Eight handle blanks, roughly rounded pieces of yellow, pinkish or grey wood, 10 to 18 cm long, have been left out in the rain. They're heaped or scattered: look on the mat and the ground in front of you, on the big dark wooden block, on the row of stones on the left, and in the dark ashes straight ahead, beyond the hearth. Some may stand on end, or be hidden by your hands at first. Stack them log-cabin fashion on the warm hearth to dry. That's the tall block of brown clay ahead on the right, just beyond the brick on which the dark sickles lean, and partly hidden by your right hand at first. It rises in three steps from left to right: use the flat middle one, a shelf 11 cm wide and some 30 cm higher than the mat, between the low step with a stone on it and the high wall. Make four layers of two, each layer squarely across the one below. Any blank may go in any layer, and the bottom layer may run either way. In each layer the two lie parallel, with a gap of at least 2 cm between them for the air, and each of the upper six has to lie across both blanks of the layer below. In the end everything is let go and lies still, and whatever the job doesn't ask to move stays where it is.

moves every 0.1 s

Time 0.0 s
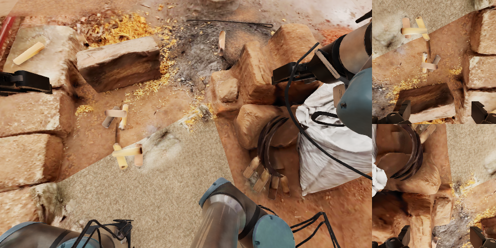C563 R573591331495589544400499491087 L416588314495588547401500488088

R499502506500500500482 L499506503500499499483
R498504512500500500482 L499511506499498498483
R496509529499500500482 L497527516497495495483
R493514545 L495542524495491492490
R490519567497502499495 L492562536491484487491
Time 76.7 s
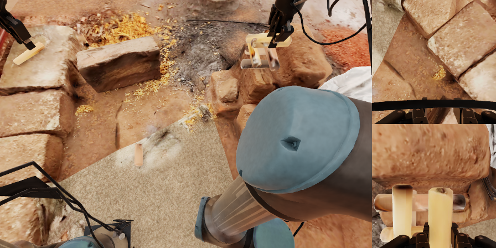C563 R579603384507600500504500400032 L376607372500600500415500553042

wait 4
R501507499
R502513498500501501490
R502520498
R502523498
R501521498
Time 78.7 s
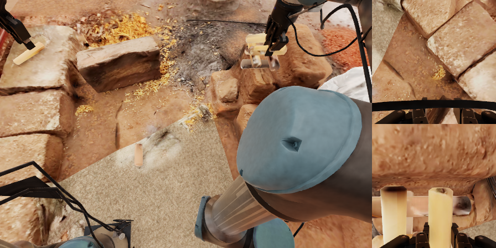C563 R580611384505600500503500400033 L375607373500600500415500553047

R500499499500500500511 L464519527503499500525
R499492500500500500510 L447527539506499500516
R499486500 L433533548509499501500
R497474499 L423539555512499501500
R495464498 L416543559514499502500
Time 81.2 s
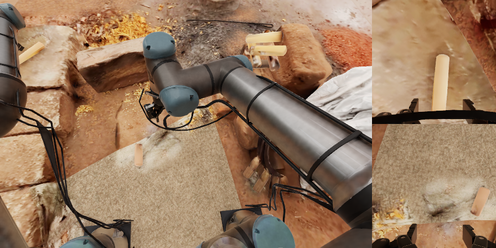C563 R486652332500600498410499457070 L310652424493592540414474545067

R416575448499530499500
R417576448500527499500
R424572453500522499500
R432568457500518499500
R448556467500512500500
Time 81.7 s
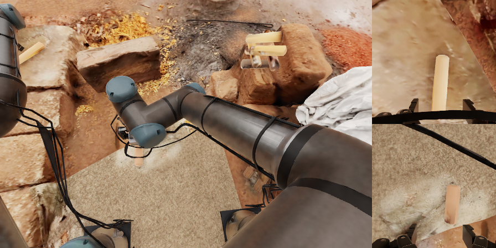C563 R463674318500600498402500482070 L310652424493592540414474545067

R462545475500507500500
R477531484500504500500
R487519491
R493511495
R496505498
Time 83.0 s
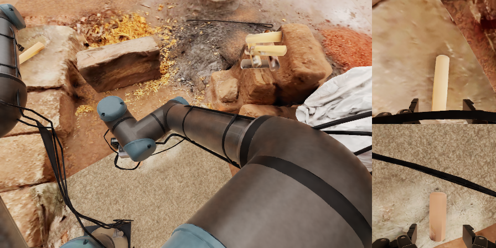C563 R455687313500600497401500487070 L310652424493592540414474545067

R500558497
R501557497
R501546498
R501535499
R500523499
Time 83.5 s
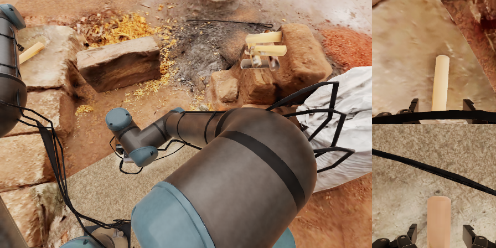C563 R455702312500600496401500487070 L310652424493592540414474545067

R500514500
R500507500
R500504500
R500502500
hold
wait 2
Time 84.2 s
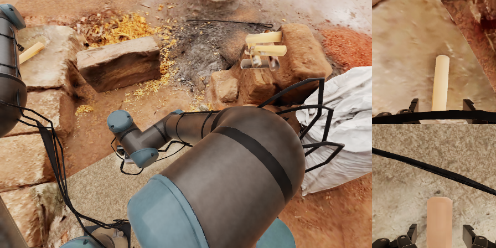C563 R455704312500600496401500487070 L310652424493592540414474545067

R500501500499500500460
R500500500499500500460
R500500500500500500460
hold
R500499501500501500460
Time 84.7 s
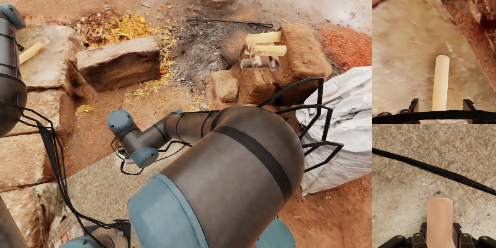C563 R455705312500600495401500487037 L310652424493592540414474545067

R500498501500501500460
R500492501500500500466
R500486501500500500466
R503471503500500500466
R506459506
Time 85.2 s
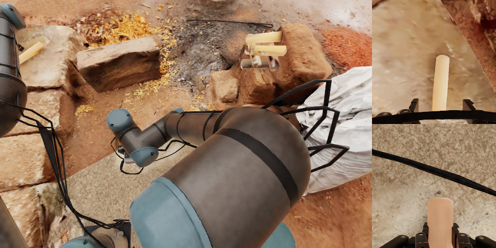C563 R456703312501600495401500487034 L310652424493592540414474545067

R518440512
R529425517
R540411523
R548402527
R555399531
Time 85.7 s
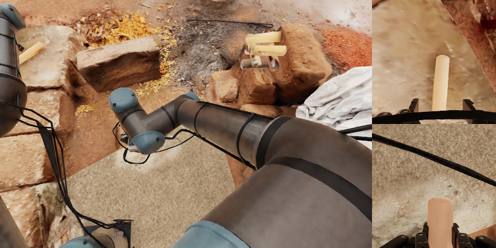C563 R465680317500600495401500488034 L310652424493592540414474545067

R560397533
R565400536501501500490
R569402538
R573406541502502501490
R576409543502502501490
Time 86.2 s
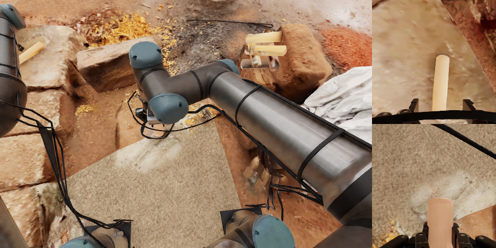C563 R484651329500600495401500488034 L310652424493592540414474545067

R580414546503502501490
R583417547503502501490
R586422549503502501490
R589425551503502501490
R591430553503502501490
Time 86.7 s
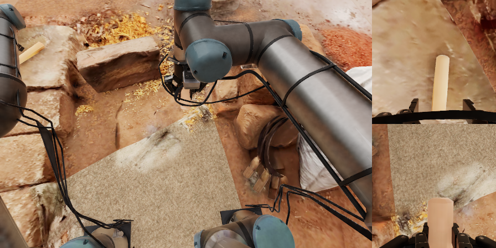C563 R506629342499600498400499490034 L310652424493592540414474545067

R593433554504502500490
R595437555504503500490
R596441556504503500490
R598445557503503500490
R600449558503502499490
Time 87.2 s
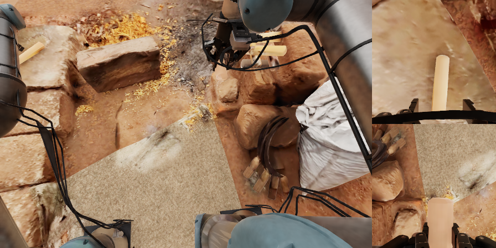C563 R537608361498600502400499493034 L310652424493592540414474545067

R601453559503502499490
R602456559503502499490
R603461560503502499490
R604464560503502499490
R597472556503502500490
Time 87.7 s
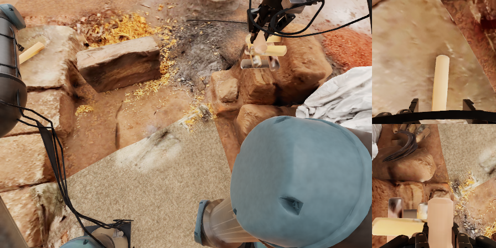C563 R567596379499600505400500495034 L310652424493592540414474545067

R590479553
R571489541
R554497531
R535500519
R520501511
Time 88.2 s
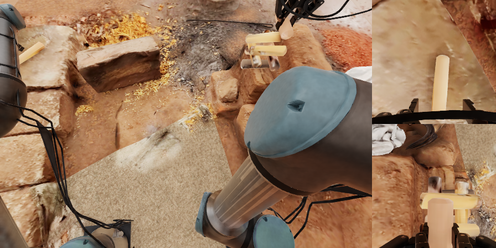C563 R587592391499600506400499496034 L310652424493592540414474545067

R511500506
R505500503
R503499501
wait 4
R500504499501500499490 L499504502
R500509499 L497509504
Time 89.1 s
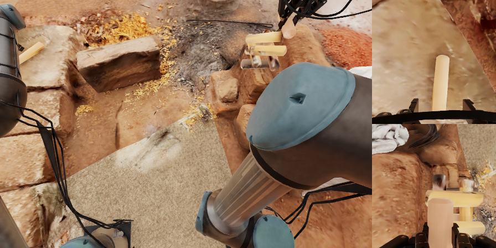C563 R589593392499600507400499496034 L310652424493592540414474545067

R500518499504501496490 L495523511502503499500
R500525498508501493490 L492538516503506498500
R500525498507501493490 L492550521503506498500
R500523498506501495490 L493555523502505498500
R499518498503501497490 L495550521501504499500
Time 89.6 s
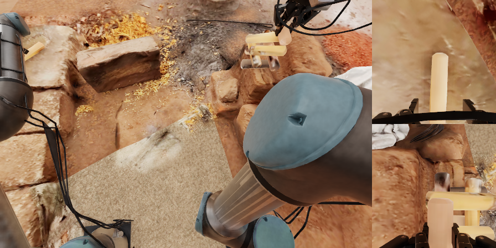C563 R590599392504599512400505497034 L308661429496590542416474548067

R499514499 L497544518
R499509499 L498534513
R499505499 L499527510
R499502499 L500520506
L501514504
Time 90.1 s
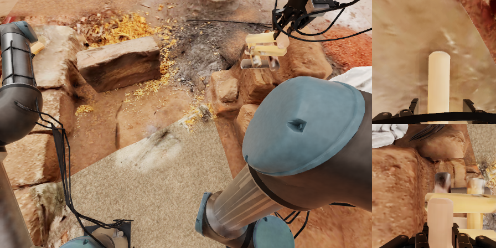C563 R590602392505599513400506498034 L307670433497590543417474549067

L501510502
L501508501
L501506500
L501506500
L501505500
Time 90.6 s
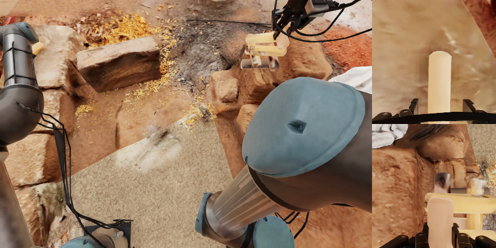C563 R589602392505599513400506498034 L307671433497590543417474549067

L501504500
L501504500
L501503500
L501503499
L501503499
L500503499
L500502500
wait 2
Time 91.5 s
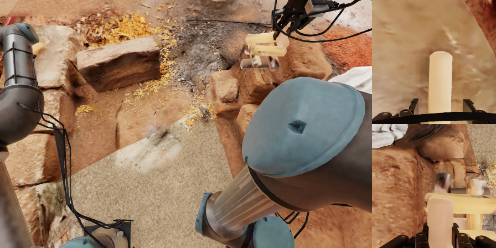C563 R589602392505599513400506498034 L307672433497590543417474549067

L500502500
L501503499
L501503499
L501502499
hold
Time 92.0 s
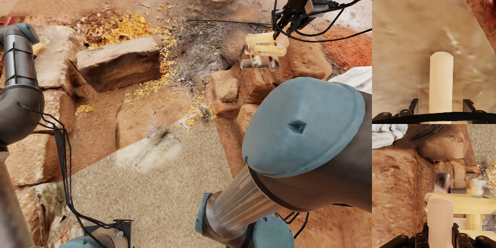C563 R589602392505599513400506498034 L307672433497591542417474549067

hold
hold
L500498500
L500498501
R500499501501499500514 L499497501501500500460
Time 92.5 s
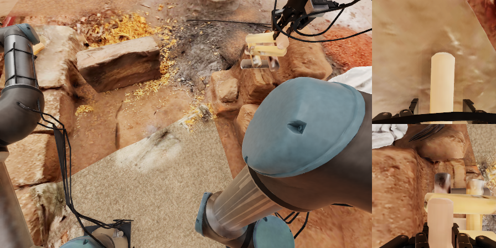C563 R589602392505599513400506498034 L308673433497591542417474549067

R500499501501499500511 L499498501501500500460
R500499501501500500511 L499497501501500500460
R500499500500500499511 L499498500
R500493499500500499510 L499498499500499500460
R500486498 L499498499500499500460
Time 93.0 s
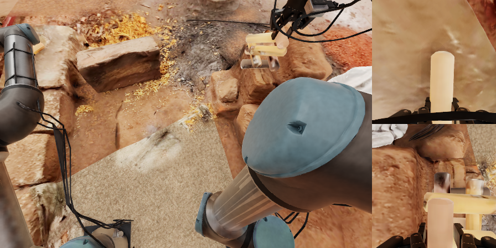C563 R589602392505599513400506498045 L308672433497590543417474549031

R501472494 L499492499500499500470
R501460491 L499485498500500500470
R510453475499500501500 L504472496500500500470
R518449461498500502500 L509461493
R532452439496500503500 L528450488500499500490
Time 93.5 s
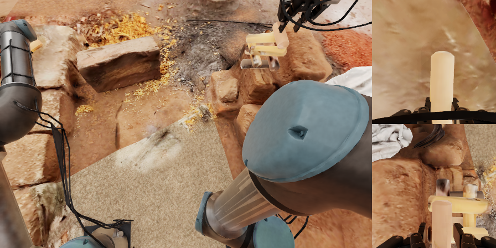C563 R591591387505599512400505497045 L309667432497590543417474549031

R542456422494500504500 L547445483500498499490
R550462408493500504500 L571445480500497499490
R554467400491500504500 L589446478500496498490
R552473402492500503500 L603451477500495498490
R548479408493500503500 L611455478501494498490
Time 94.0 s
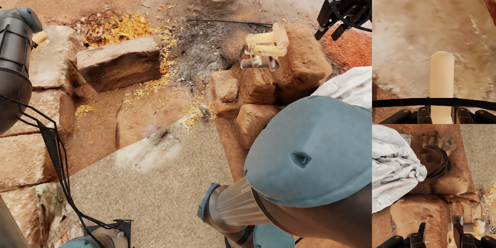C563 R606580360501600504400501497045 L330651427497590543415476547031

R538484426495500502500 L616459478501493497490
R530489442496500501500 L618461479501493497490
R519493462 L620463479500492497490
R512496477 L621465480500492496490
R507498488 L621466481500492496490
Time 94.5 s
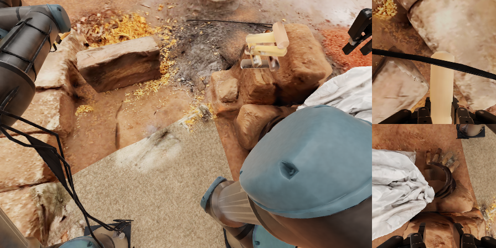C563 R614577344500600500400500497045 L366639421497590543411478540031

R504499494 L621467481500492495490
R502500497 L621467481500491495490
L621467481499491495490
L622468481499491494490
L622469481498491494490
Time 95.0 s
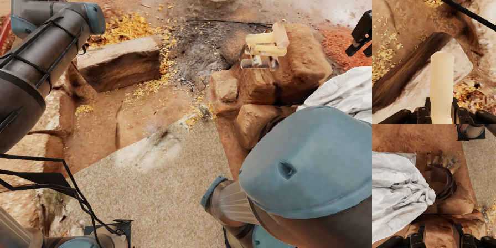C563 R615576343500600500400500497045 L403629416498591542407483532031

L622469482498490493490
L622469482498490493490
L622469482498490493490
L623470481498490493490
L623470481497491493490
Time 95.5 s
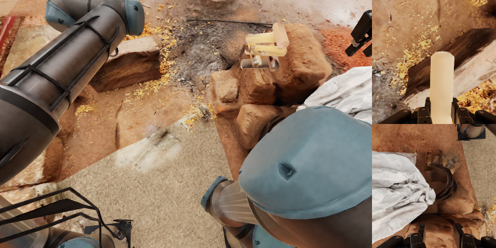C563 R615577343500600500400500497045 L440620411501592540403491522031

L623471481497491493490
L623470482497491492490
L623470482497491492490
L623470482497491492490
L624470482496491492490
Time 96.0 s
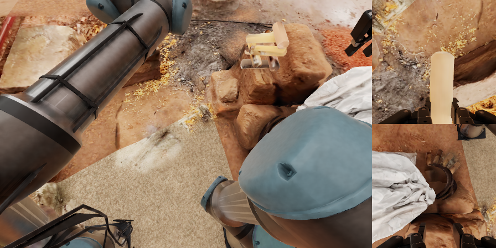C563 R615576343500600500400500497045 L478611405505593538401500513031

L624472482496491492490
L624474482495492492490
L624474482495492493490
L624475482495493493490
L625475482496493493490
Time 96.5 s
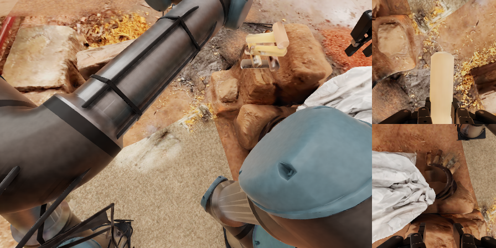C563 R615577343500600500400500497045 L515603400510594534400508505031

L625476482496493493490
L625477482496494494490
L625479482496494494490
L617482483496495495490
L609486484497496496490
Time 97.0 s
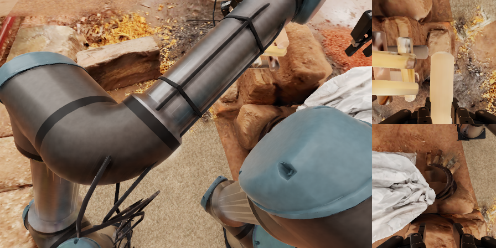C563 R615577343500600500400500497045 L553595395514594531401515498031

L586493487498497497490
L566498490
L542502494
L525503497
L513503499
